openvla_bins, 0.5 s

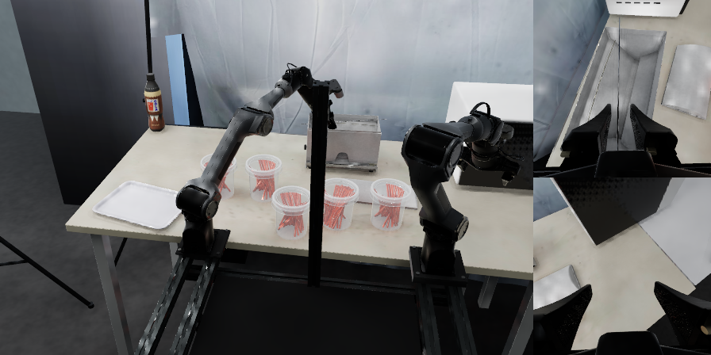R 574 -12 1265, 38 47 80, 76 34 -56, 100. L 217 -183 1611, 53 58 62, 13 67 -73, 30. Camera 836, 0 -86 -52

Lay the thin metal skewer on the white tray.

128 128 128 128 128 128 255 128 128 129 128 129 127 0
